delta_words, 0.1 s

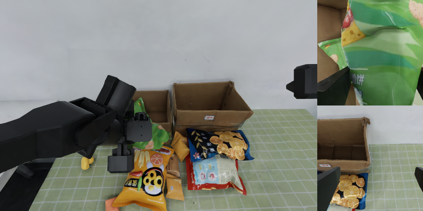R 348 206 277, 1 67 74, 100 -1 -1, 86. L -92 368 266, 13 83 54, 3 55 -84, 63. Camera 570, -1 68 73, 100 2 0

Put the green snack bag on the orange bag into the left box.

L right 1 up 15 away 1 tipnear 2 tipright 1 close 2
